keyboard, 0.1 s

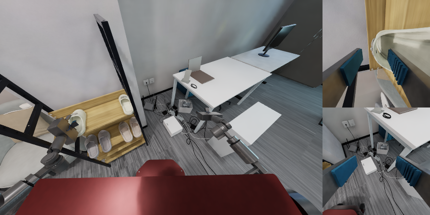R 357 631 476, -1 64 77, 100 0 1, 74. L -624 539 340, -44 28 85, 13 96 -25, 44. Base. Camera 1002, 0 77 64, 100 0 0

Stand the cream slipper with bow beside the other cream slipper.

L> a4 f3 w10
